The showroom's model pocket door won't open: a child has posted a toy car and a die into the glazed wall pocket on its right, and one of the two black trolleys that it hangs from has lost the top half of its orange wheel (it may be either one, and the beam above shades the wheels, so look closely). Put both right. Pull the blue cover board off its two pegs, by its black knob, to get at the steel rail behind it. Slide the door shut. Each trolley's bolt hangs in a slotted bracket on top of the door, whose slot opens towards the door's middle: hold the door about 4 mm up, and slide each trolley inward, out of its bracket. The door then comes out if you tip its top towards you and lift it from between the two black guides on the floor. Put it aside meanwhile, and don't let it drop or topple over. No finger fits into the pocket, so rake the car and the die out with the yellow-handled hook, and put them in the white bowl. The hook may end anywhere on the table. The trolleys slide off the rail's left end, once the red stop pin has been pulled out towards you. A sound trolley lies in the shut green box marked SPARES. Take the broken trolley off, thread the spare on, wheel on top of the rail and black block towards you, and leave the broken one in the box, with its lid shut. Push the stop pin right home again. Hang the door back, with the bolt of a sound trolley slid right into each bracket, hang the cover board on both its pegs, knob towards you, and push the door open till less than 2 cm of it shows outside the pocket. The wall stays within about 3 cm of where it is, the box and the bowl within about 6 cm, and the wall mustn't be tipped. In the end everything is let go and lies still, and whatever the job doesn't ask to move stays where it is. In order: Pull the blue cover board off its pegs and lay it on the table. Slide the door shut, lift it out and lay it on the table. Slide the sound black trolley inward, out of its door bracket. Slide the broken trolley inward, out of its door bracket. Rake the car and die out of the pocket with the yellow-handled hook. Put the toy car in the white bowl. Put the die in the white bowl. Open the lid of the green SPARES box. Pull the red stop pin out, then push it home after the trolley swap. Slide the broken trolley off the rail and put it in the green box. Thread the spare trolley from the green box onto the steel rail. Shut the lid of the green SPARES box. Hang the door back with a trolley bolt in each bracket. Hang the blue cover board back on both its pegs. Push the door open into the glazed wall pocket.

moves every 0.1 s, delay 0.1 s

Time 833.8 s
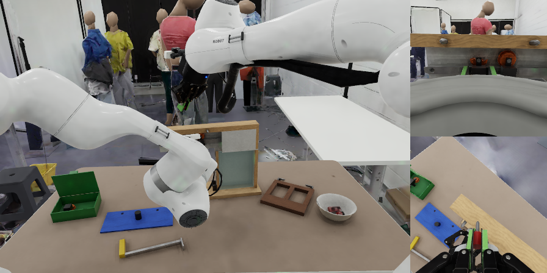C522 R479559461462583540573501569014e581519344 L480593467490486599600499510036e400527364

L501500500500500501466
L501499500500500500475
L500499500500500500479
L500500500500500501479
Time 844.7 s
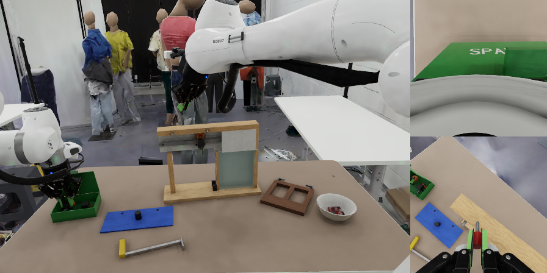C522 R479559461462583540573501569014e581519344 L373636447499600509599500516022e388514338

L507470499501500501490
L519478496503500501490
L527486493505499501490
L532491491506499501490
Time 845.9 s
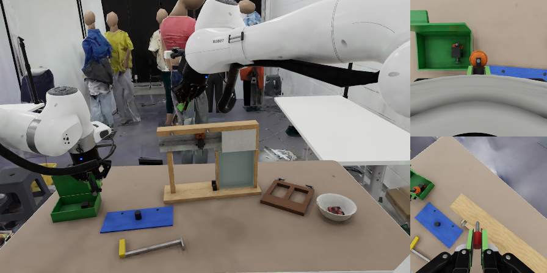C522 R479559461462583540573501569014e581519344 L406616442493595531599502517022e393512313

L522482517512500507490
L522481520513499508490
L523481520513499507490
L523482521513499507490
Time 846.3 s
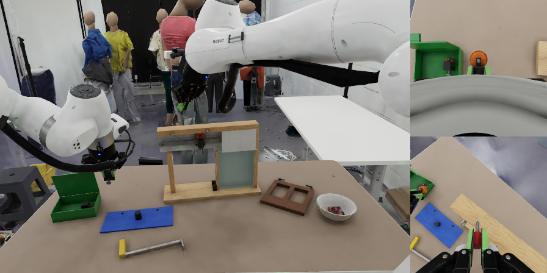C522 R479559461462583540573501569014e581519344 L416608448484587546598508518022e397512312

L522482522513499507490
L523483520515500506490
L522484518518501505490
L517490512519502503490
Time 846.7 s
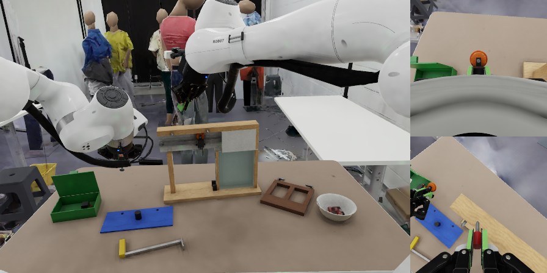C522 R479559461462583540573501569014e581519344 L426601456477574563597514520022e401513314

L515493509520503501490
L513494506520504500490
L513495506520504500490
L514493506520504499490
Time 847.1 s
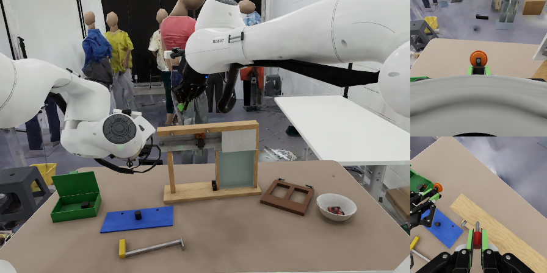C522 R479559461462583540573501569014e581519344 L432599459478553582598511519022e407514313

L515492507520504499490e501500506
L515493507520504499490e496499508
L516495506519504499490
L513496505517504499490
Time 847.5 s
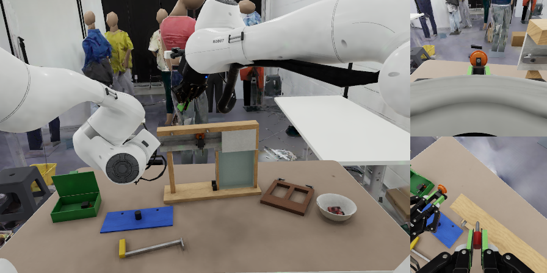C522 R479559461462583540573501569014e581519344 L438596461483528595599506516022e409514314

L511495504515503499490
L507498503508502499490
L506499503507501500490
L506495504508502500490
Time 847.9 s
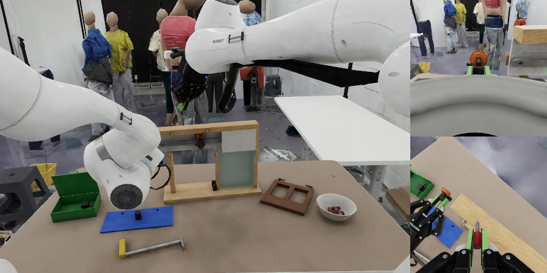C522 R479559461462583540573501569014e581519344 L441595462486511598599503513022e408514319

L507498502507502499490
L505500502506502499490
L506495503508502499490
L508497503509502499490
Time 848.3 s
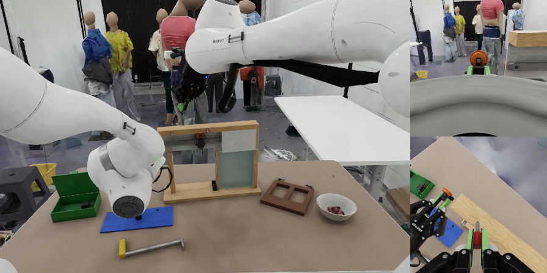C522 R479559461462583540573501569014e581519344 L443594463489501599599502511022e407514323

L507499503509502500490e490501524
L505498503505501500490
L502500501
L501497500
